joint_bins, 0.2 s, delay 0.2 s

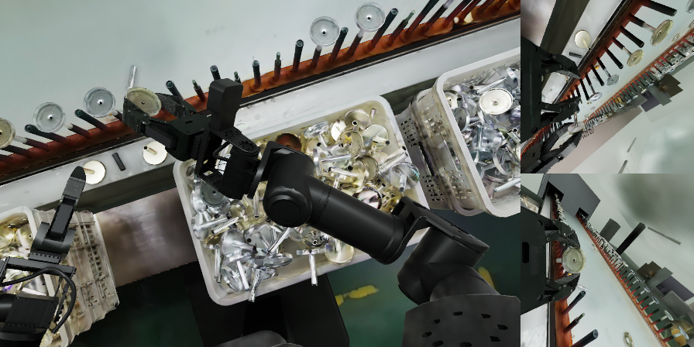R joints -5 -27 39 -118 -71 6 -25, 471 38 257, 79 55 -26, 22 -66 -71, 64. L joints 42 47 -2 -133 88 -4 15, 382 210 206, 86 -32 -41, 12 -64 76, 46. Camera 200 -118 827, 11 -3 -99, -31 -95 -1

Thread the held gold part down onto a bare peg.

120 127 135 133 147 130 128 134 126 134 128 137 108 135 129 125
